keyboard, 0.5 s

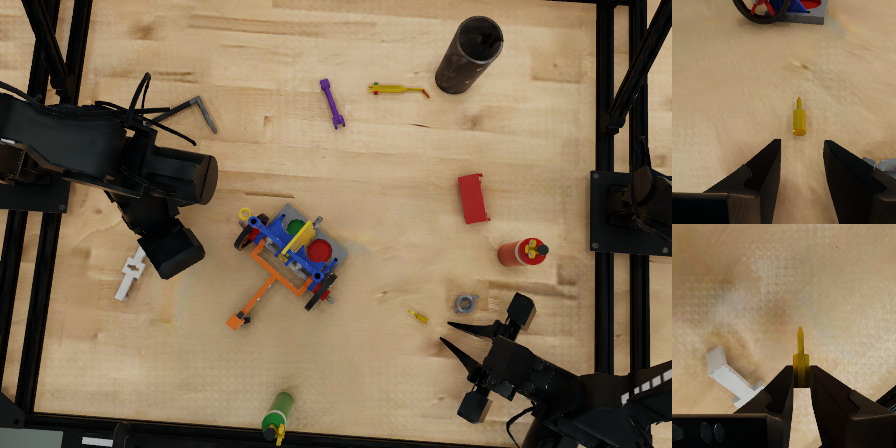R -250 689 52, -3 88 -48, 62 -36 -70, 8. L 171 726 -76, -77 49 41, 49 3 87, 22. Camera 756, 0 99 12, 100 0 0

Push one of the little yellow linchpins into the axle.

R> d6 f7 w38 k7 q17 j10 x8 L> x1
